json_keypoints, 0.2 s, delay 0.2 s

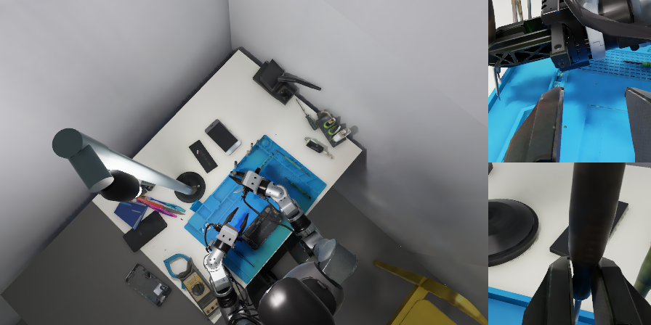R 370 -134 87, 91 32 -26, 32 -95 -2, 8. L 258 -61 131, 21 -95 -22, -97 -22 2, 31. Camera 245 -55 1079, 13 -14 -98, -72 -69 0
{"right": {"points": [260.4, -172.1, 118.4, 365.2, -120.7, 87.2, 374.3, -147.3, 86.6]}, "left": {"points": [232.4, 52.9, 156.8, 233.1, -67.0, 130.9, 283.0, -55.6, 130.1]}}

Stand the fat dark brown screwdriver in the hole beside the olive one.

{"right": {"points": [273.3, -173.5, 117.6, 380.0, -126.4, 88.0, 386.4, -145.4, 87.6]}, "left": {"points": [232.2, 52.9, 156.8, 232.4, -67.2, 131.0, 283.3, -55.6, 130.1]}}
